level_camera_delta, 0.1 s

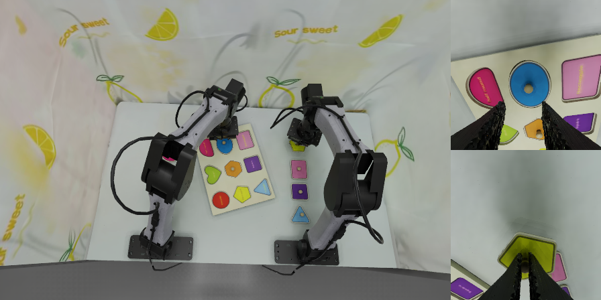R 270 849 358, 1 100 2, 92 0 -40, 9. L 4 846 372, 1 100 1, 100 -1 9, 41. Camera 910, 2 93 36, 100 -2 0

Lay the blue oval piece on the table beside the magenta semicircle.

R505514499500499501491 L503514498499498502501
